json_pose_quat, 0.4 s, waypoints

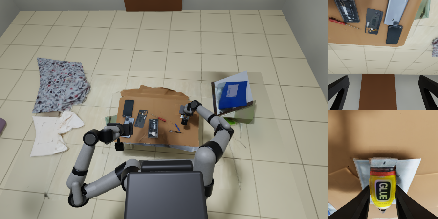R 521 -157 18, 24 -7 -97, 24 97 -1, 33. L 281 247 327, 58 0 -81, -1 100 0, 89. Camera -118 -5 1226, 49 2 -87, -1 -100 -2
{"right": {"position": [0.521, -0.157, 0.018], "rotation": [0.126, 0.121, 0.984, -0.018], "gripper": 0.033}, "left": {"position": [0.281, 0.247, 0.327], "rotation": [0.307, -0.003, 0.952, 0.001], "gripper": 0.089}}

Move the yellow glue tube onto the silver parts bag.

{"right": {"position": [0.524, -0.155, 0.017], "rotation": [0.131, 0.125, 0.983, -0.020], "gripper": 0.052}}
